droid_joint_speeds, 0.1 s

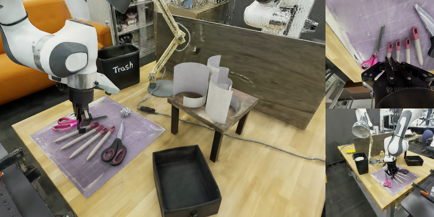R joints 2 35 14 -136 -3 158 -149, 390 159 19, -24 6 -97, -25 -97 0, 12. Camera 190 -381 486, 61 51 -61, 64 -77 -1

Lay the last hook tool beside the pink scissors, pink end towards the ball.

[0.00, 0.00, 0.00, 0.00, 0.00, 0.00, 0.00, 1.00]
